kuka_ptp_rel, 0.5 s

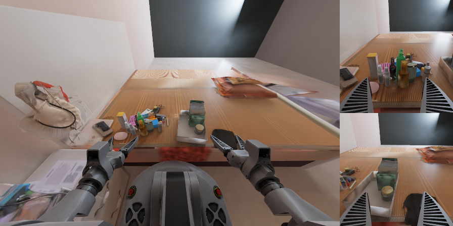R joints -128 3 8 -164 5 -18 6, 336 -257 216, 93 0 -37, 1 -100 1, 119. L joints 128 -4 -9 -163 -5 17 -6, 333 267 205, 93 2 -37, 2 -100 0, 119. Base. Camera 46 27 643, 75 0 -66, 0 -100 0

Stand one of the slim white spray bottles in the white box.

R: GRIP(118.8)
L: GRIP(117.5)
SET_base({forward 5.6, left -0.6, turn_left 0.00})
